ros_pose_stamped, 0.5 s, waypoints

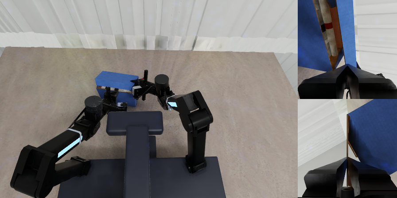R 431 34 195, 49 86 -18, -48 9 -87, 3. L 351 109 216, 85 -41 -33, 29 -16 95, 0. Camera -97 -32 945, 49 -2 -87, -2 -100 1
right_pose: {position: {x: 0.4312, y: 0.0343, z: 0.1953}, orientation: {x: -0.673, y: 0.369, z: -0.010, w: 0.641}}
right_gripper: {position: 0.0026}
left_pose: {position: {x: 0.3512, y: 0.1094, z: 0.2159}, orientation: {x: 0.694, y: 0.426, z: 0.312, w: 0.490}}
left_gripper: {position: 0.0000}

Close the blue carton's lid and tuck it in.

right_pose: {position: {x: 0.4282, y: 0.0332, z: 0.1833}, orientation: {x: -0.678, y: 0.332, z: -0.066, w: 0.653}}
right_gripper: {position: 0.0000}
left_pose: {position: {x: 0.3513, y: 0.1093, z: 0.2159}, orientation: {x: 0.694, y: 0.426, z: 0.311, w: 0.489}}
